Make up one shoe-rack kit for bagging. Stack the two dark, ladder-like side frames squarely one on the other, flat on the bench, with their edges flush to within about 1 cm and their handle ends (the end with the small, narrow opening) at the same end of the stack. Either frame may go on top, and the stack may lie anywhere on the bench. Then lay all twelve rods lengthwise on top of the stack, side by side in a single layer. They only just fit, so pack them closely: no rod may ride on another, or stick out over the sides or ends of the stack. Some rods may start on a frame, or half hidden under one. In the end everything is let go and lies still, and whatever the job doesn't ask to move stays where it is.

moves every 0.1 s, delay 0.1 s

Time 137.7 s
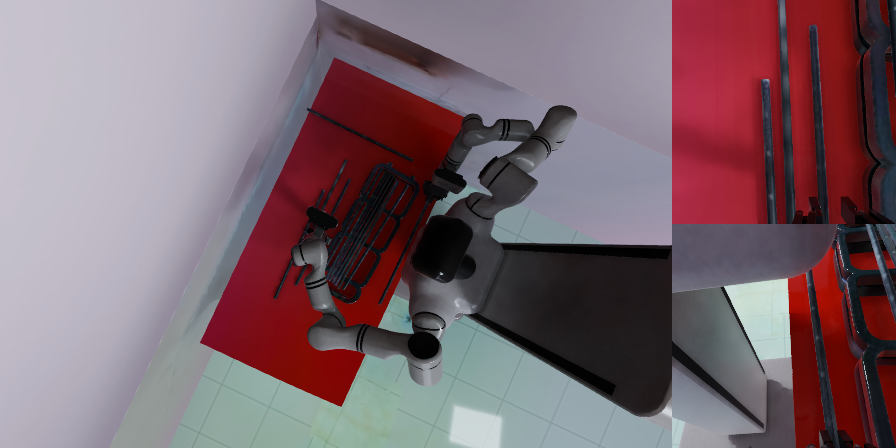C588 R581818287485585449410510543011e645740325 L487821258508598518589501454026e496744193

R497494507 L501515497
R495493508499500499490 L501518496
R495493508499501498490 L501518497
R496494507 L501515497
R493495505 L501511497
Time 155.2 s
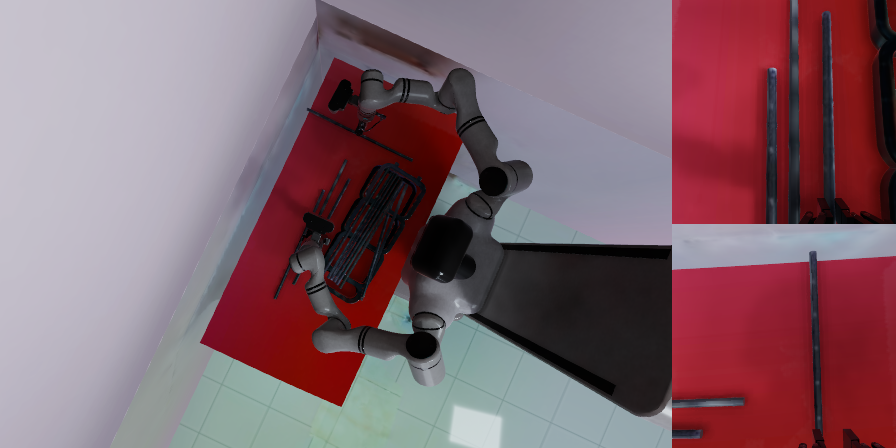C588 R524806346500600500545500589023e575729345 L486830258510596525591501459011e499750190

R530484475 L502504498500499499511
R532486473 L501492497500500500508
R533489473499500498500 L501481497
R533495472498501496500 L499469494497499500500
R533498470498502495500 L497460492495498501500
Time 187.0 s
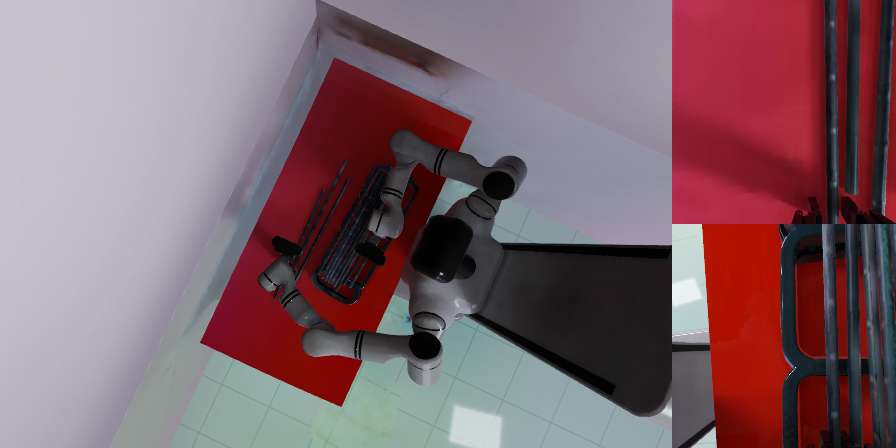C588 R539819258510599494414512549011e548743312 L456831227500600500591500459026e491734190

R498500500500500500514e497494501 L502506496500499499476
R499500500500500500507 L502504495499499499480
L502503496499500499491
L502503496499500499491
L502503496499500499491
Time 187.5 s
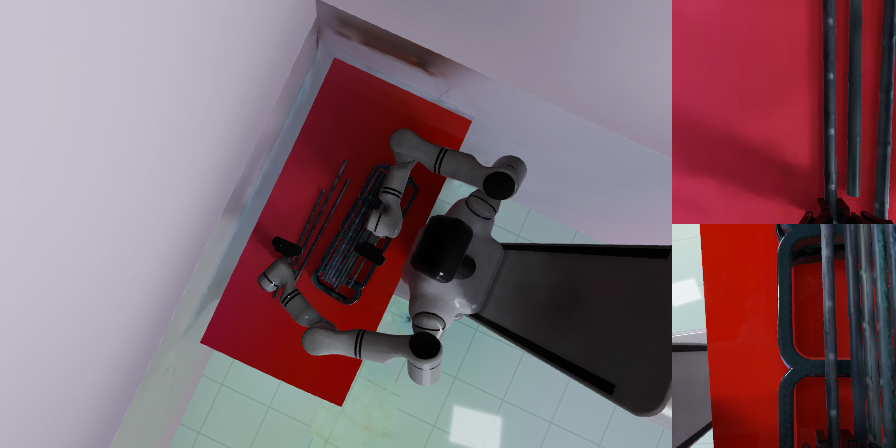C588 R538819258510599494414512549018e547741312 L456833227500600500591500459011e491735190

L502503496
R499494501 L502491496
R499488501 L502479496
R498475503 L499468497
R498465504 L499463499
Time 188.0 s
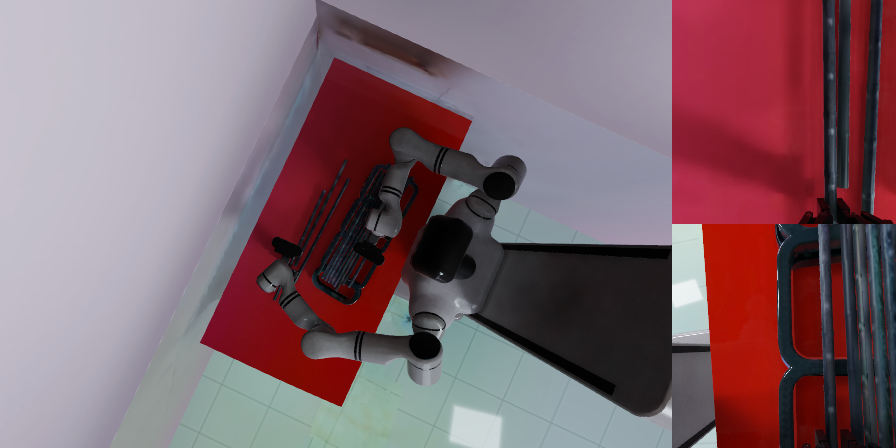C588 R538815258511599493414513549018e547739313 L457827226501600499591499459011e490732188

R497459510501502501500 L499461499e496485490
R498456515501503501500 L499461499e497486492
R500469533501509501500 L509465498
R503483548502515502500 L519467500500501500490
R505492556503518501505 L532480500499502498490
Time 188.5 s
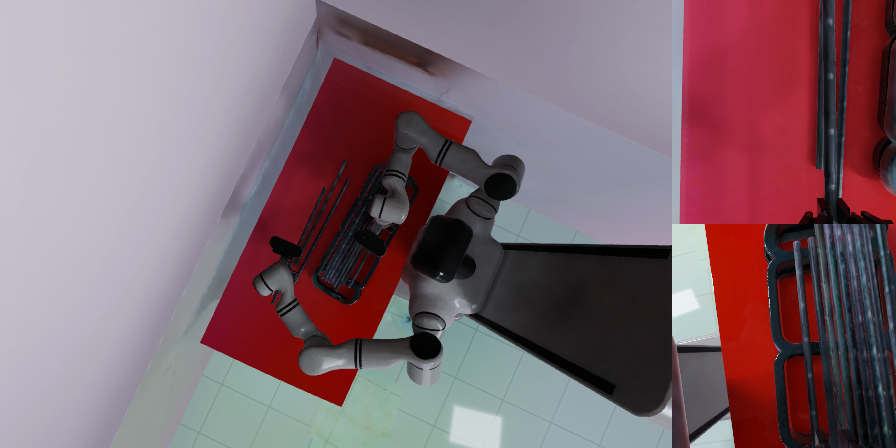C588 R537797267509599493419511558018e547730321 L460808227501600500591499459011e488725183

R505495556502518501505 L540492497498501497490
R506496557502519501507 L547499497498502496490
R506496557502520501505 L547501497499502497490
R506496557502519501506 L548502498499502497490
R507496557503519501500 L547503497498502497490
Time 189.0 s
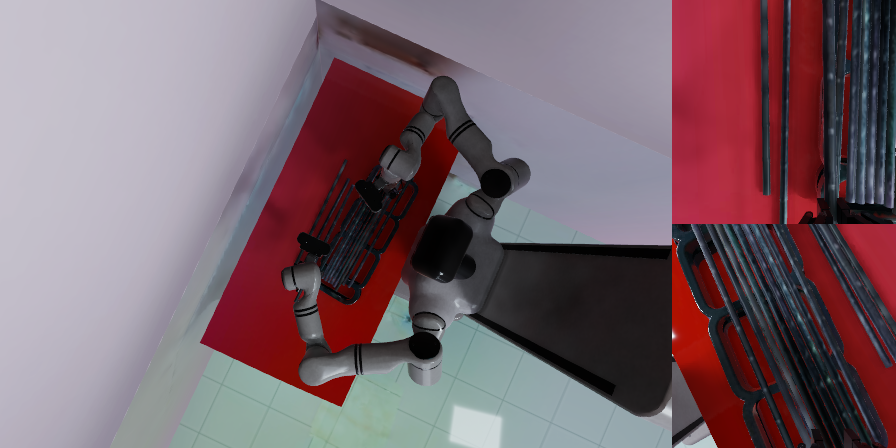C588 R540794296504600493443508581026e566728340 L482803228504600498590495456011e488724179

R508496556503519501505 L548503499498502497490e503515504
R507496556502519501500 L548503499498502496490e503517507
R507496556502520500505 L548503500499502496490
R507496556503520500500 L549502500499502497490
R506496556503519501506 L549501500498503497490
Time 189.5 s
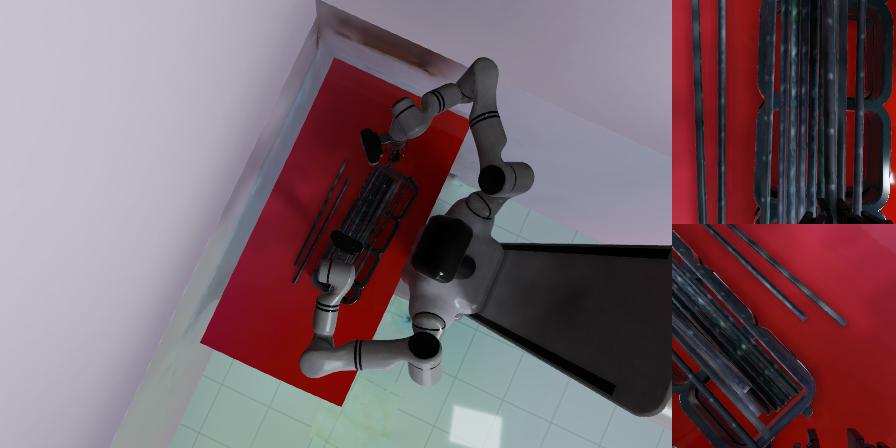C588 R543792324501600496473504596033e586723350 L507803228509600495588490454011e489729182

R507496556503519500500 L548500502498504497490
R506496545502516500500 L540500503499503498490
R504497534501512500500 L534500502500503498490e506513520
R502499518501506500500 L518500501e504510511
R501499506 L505501501
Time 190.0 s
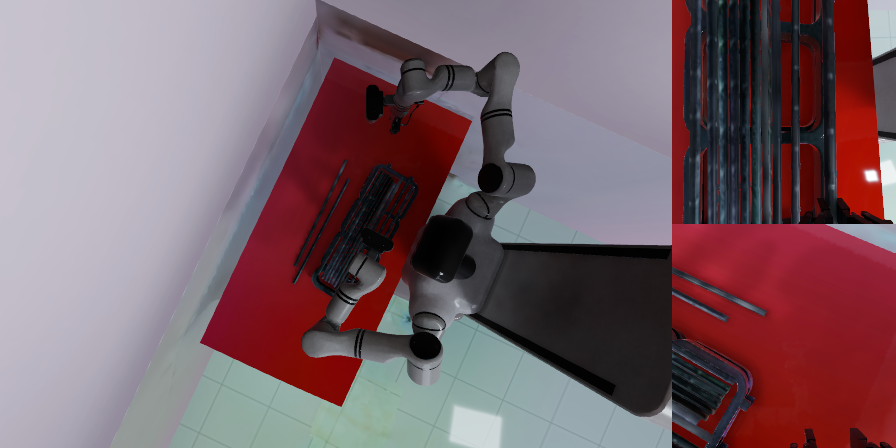C588 R546791346500600499500501600037e596720352 L528804229513599493586486451011e491734191

L499500501
hold
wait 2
L500510500
L501519500
L503526499
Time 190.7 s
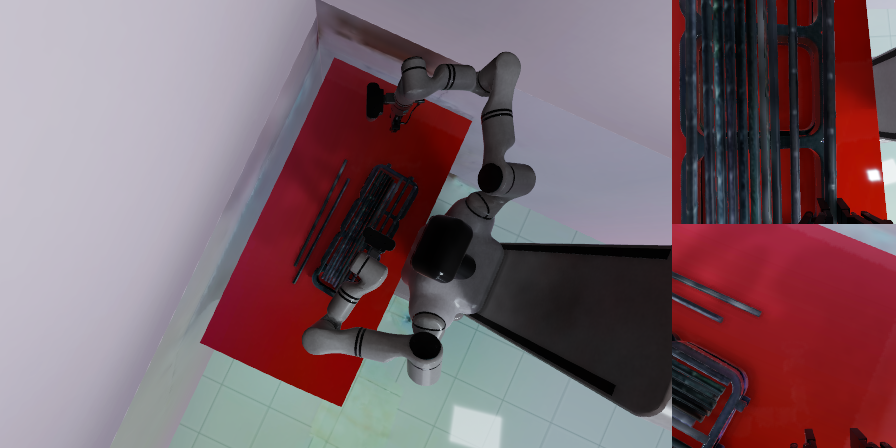C588 R546790347500600500500500600037e596719352 L528806230512599493585486450011e492736192

L503528499
L503524499
L503520499
L502515499
L502510499
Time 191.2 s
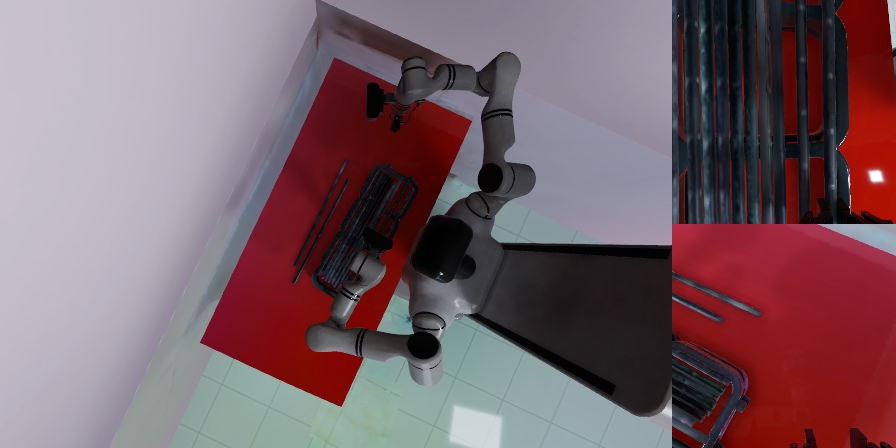C588 R546790347500600500500500600037e596719352 L528817230512599493585486450011e494742190

L500506500
L499504501
L498502501
L497502501
L497501501
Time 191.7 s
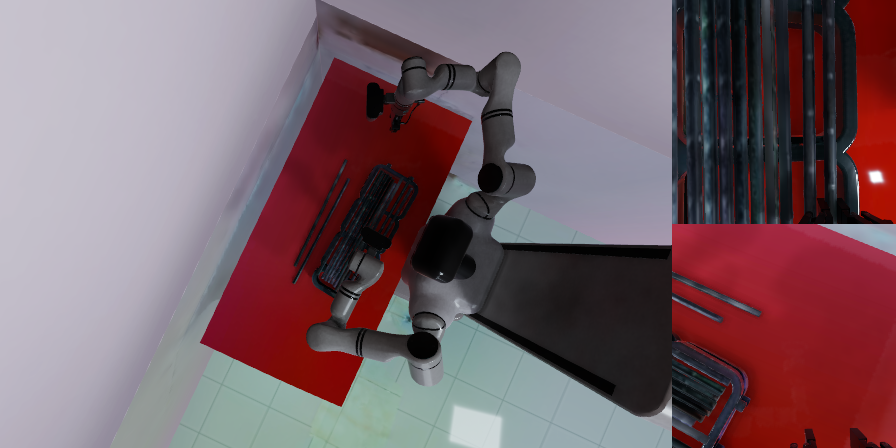C588 R546790347500600500500500600037e596719352 L527820230512599493585486450011e494743189

L496500501
L497500501500500500514
L499501500500500500508
L500501500500500500505
hold
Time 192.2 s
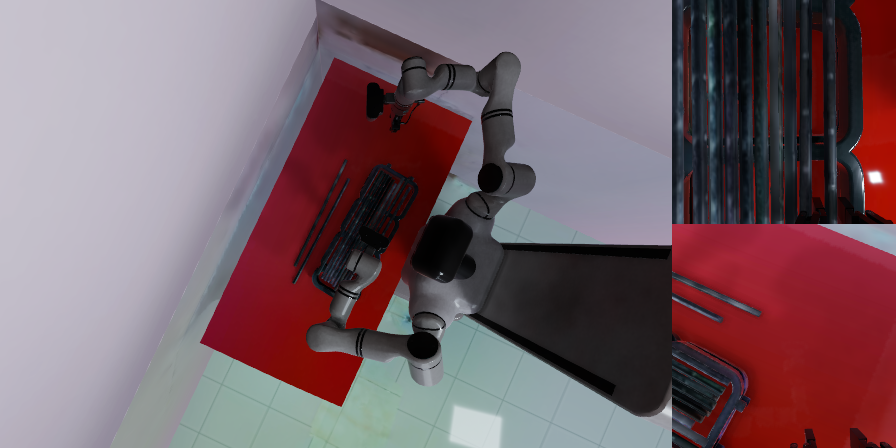C588 R546790347500600500500500600037e596719352 L526820231513599493586486450019e494743189

hold
hold
L499494500
L499489501
L496477502
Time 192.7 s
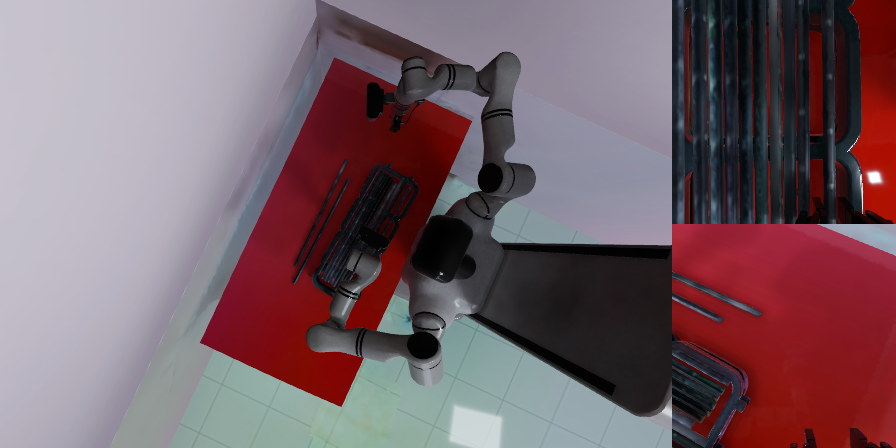C588 R546790347500600500500500600037e596719352 L526819231513599493586485451019e494742189

L494468502
L482471510500500502500e495487508
L471478517501499503500e497488510
L465490523501498503500
L461498526501498503500
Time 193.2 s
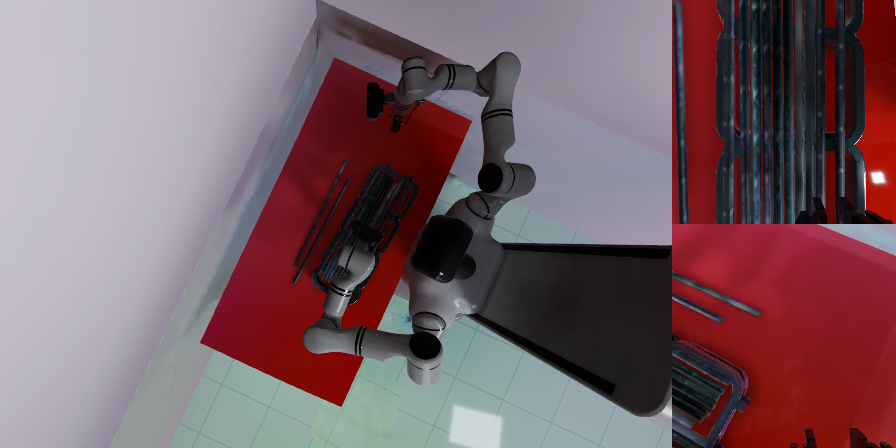C588 R546790347500600500500500600037e596719352 L517807236511599494586487451019e492736193

L459501528502498503504
L460501529502498504500
L461501529502498504505
L462502529502498503500
L461502528502498503500
